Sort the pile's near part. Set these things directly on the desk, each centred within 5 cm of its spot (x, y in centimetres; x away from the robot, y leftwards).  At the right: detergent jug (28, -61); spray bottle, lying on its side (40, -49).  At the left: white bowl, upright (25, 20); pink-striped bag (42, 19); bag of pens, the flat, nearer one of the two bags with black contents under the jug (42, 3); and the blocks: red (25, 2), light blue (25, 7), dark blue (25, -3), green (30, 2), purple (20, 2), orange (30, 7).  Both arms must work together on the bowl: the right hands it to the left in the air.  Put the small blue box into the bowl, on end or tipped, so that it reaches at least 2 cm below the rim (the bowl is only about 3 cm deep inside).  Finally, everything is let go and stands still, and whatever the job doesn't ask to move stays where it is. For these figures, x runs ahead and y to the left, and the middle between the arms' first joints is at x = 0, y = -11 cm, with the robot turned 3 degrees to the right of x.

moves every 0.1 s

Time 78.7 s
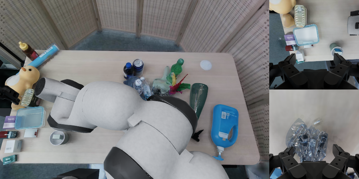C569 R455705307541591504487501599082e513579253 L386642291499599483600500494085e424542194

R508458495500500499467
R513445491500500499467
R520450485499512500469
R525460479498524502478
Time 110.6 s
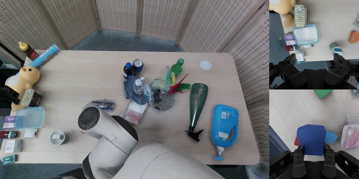C569 R487689263519598492543499590037e540545216 L386642291499598483600500494085e424542194

R466545502
R480551504497501499490
R489548505
R492543505
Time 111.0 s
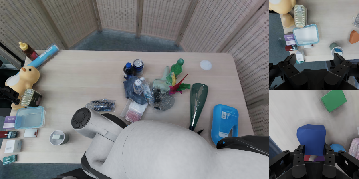C569 R482699263521597489542501591037e535550230 L386642291499598483600500494085e424542194

R493530504
R493520503
R493512502502501501527
R494508503503501501527
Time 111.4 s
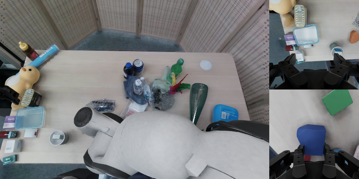C569 R481704263521597487542503591040e534553235 L386642291499598483600500494085e424542194

R495507503503501501527
R496508503503501501520
R500505499503501501512
R504503496503501501500
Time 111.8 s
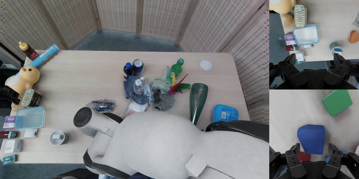C569 R481704263520597487542503591064e534553235 L386642291499598483600500494085e424542194

R504503496503501501500
R504503496503501501500
R503502497503501501500
R502502498503501501500
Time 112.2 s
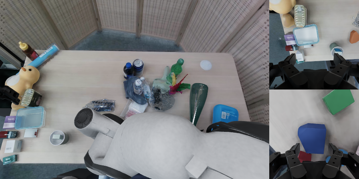C569 R482704263520597487543503590064e534553235 L386642291499598483600500494085e424542194

R502502499
R501502500
R501502500
R501502500
R501502500
R501502500
R501502500
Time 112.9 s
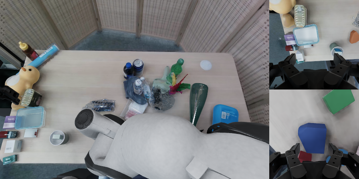C569 R482704262520597488543502590064e534553234 L386642291499598483600500494085e424542194

R502502500
hold
hold
hold
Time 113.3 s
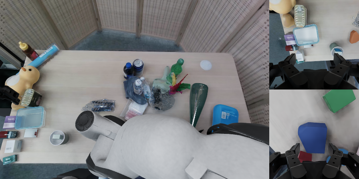C569 R482705262520597489543501590064e534552234 L386642291499598483600500494085e424542194

hold
hold
R499487500
R498474499
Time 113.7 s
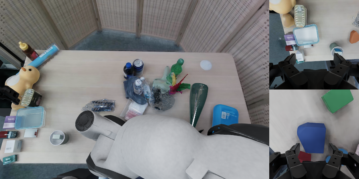C569 R482704263519598490543501590064e534552233 L386642291499598483600500494085e424542194

R499463499500501500483
R502455498499501499483
R509462498499510499486
R515472497498519500495
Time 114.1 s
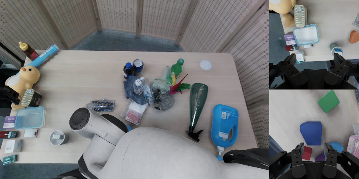C569 R481693264518598491549499587047e537548224 L386642291499598483600500494085e424542194

R524484495498529500500
R530492494498537500500
R533496492498541500500
R534497493499543501500
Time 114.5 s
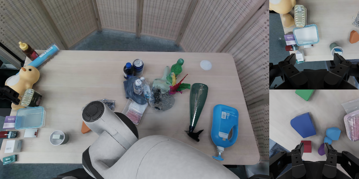C569 R489691263514598485577499564047e540545217 L386642291499598483600500494085e424542194

R533497494500544501500
R533497495500544501500
R531498495501541501500
R529498496501538502500
